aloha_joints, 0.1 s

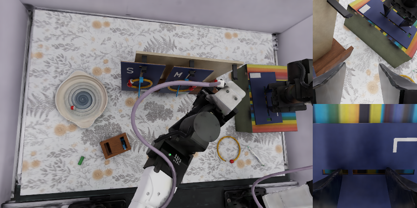R joints 0 121 109 -76 31 85, 415 -358 128, 6 -52 -85, -100 -8 -1, 56. L joints -37 97 73 12 18 -16, 381 -57 259, 57 -80 -20, -73 -60 33, 44. Camera 315 218 702, 12 -19 -97, -1 -98 19
[-0.648, 1.699, 1.277, 0.216, 0.314, -0.287, 0.47, 0.004, 2.104, 1.905, -1.324, 0.541, 1.483, 0.61]

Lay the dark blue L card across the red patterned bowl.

[-0.648, 1.699, 1.277, 0.216, 0.314, -0.287, 0.48, 0.047, 2.118, 1.923, -1.372, 0.530, 1.543, 0.61]
